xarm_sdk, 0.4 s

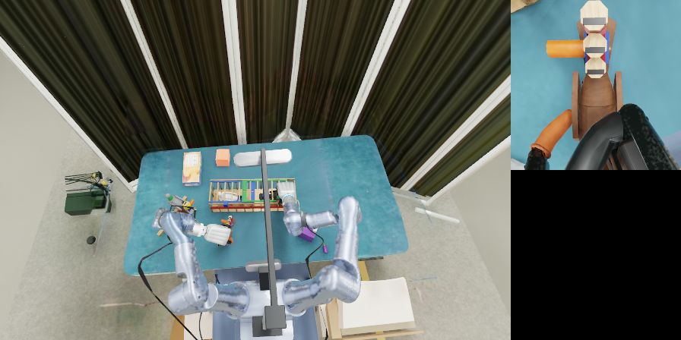R 447 -101 138, 3 58 -81, 100 -5 0, 18, tips -35 95 112, -58 111 138, -43 77 79, -57 76 66, -73 78 57. L 293 174 80, 8 -4 -100, -43 -90 0, 49, tips 16 88 127, 34 135 143, 30 84 80, 44 81 69, 59 84 56. Camera -103 22 1354, 51 -1 -86, -6 -100 -2
right.set_servo_cartesian([447.4, -100.6, 138.3, -179.8, -35.7, 87.2])
right.set_gripper_position(151)
right.move_thumb(-34.9, 95.3, 111.7)
right.move_index(-57.6, 111.1, 137.7)
right.move_middle(-42.7, 77.1, 78.8)
right.move_ring(-56.9, 76.3, 66.1)
right.move_little(-72.7, 78.2, 56.7)
left.set_servo_cartesian([292.7, 174.0, 80.2, 179.7, -5.4, -25.3])
left.set_gripper_position(415)
left.move_thumb(15.5, 88.3, 126.5)
left.move_index(34.3, 135.3, 142.9)
left.move_middle(30.0, 83.6, 79.8)
left.move_ring(44.3, 81.3, 69.1)
left.move_little(58.6, 84.1, 56.2)

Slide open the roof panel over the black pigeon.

right.set_servo_cartesian([450.2, -46.3, 138.3, -180.0, -35.5, 87.0])
right.set_gripper_position(0)
right.move_little(-72.6, 78.2, 56.6)
left.set_servo_cartesian([290.7, 172.2, 61.0, 179.3, -5.4, -28.0])
left.set_gripper_position(573)
left.move_thumb(16.5, 84.8, 129.7)
left.move_index(33.8, 140.0, 143.1)
left.move_little(58.5, 84.1, 56.2)
